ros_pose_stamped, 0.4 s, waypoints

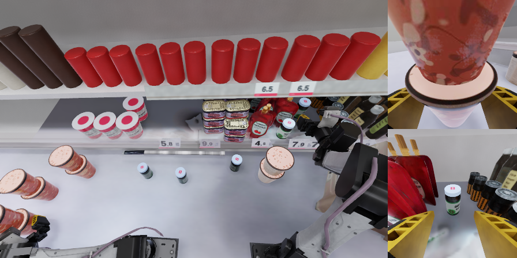R 496 -419 98, 98 -2 -19, -2 -100 0, 67. L 54 762 -29, 71 70 -4, 70 -72 0, 81. Camera 26 9 700, 56 10 -82, 5 -100 -8
right_pose: {position: {x: 0.4958, y: -0.4195, z: 0.0983}, orientation: {x: 0.770, y: -0.007, z: 0.638, w: 0.005}}
right_gripper: {position: 0.0672}
left_pose: {position: {x: 0.0537, y: 0.7623, z: -0.0294}, orientation: {x: -0.669, y: -0.272, z: -0.640, w: 0.262}}
left_gripper: {position: 0.0810}

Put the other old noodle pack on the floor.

right_pose: {position: {x: 0.4964, y: -0.4170, z: 0.0971}, orientation: {x: 0.771, y: -0.002, z: 0.637, w: -0.006}}
right_gripper: {position: 0.0667}
left_pose: {position: {x: 0.0526, y: 0.7605, z: -0.0414}, orientation: {x: -0.671, y: -0.276, z: -0.640, w: 0.254}}
left_gripper: {position: 0.0755}
